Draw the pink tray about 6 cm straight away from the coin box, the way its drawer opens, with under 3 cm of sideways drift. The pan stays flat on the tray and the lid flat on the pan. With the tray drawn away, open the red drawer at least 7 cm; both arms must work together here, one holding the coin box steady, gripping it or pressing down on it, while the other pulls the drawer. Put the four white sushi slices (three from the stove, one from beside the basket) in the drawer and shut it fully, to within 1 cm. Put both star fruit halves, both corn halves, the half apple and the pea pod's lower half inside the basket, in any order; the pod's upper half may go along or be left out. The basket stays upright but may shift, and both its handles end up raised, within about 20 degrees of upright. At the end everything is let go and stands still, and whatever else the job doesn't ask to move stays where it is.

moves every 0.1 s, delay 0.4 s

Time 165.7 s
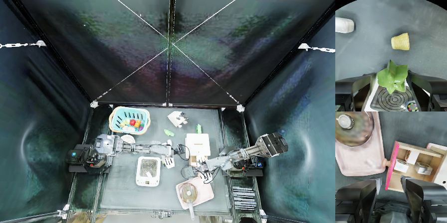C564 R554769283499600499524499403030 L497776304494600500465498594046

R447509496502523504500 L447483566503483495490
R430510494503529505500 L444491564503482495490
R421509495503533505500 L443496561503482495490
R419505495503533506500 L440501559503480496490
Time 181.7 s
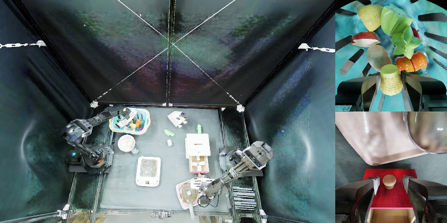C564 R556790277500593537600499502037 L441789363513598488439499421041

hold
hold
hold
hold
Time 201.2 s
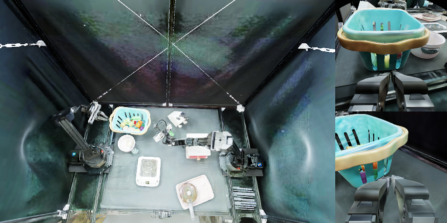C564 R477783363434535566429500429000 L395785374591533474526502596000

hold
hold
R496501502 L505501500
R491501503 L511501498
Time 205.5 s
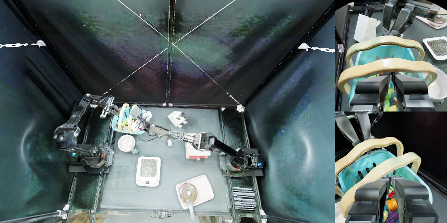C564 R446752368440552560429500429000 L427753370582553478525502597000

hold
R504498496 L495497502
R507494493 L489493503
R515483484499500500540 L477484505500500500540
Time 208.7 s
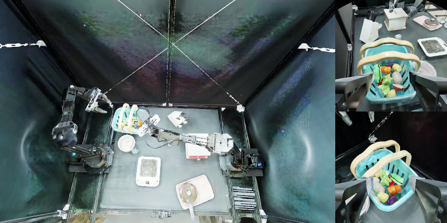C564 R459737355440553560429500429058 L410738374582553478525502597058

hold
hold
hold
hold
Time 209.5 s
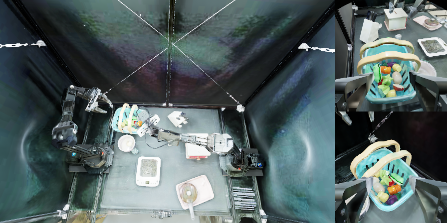C564 R459737355440553560429500429058 L410738374582553478525502597058

hold
hold
hold
hold
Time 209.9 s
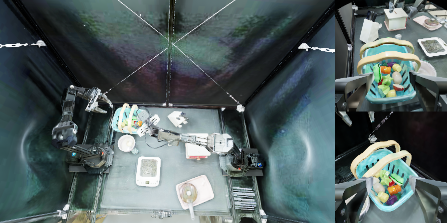C564 R459737355440553560429500429058 L410738374582553478525502597058

done
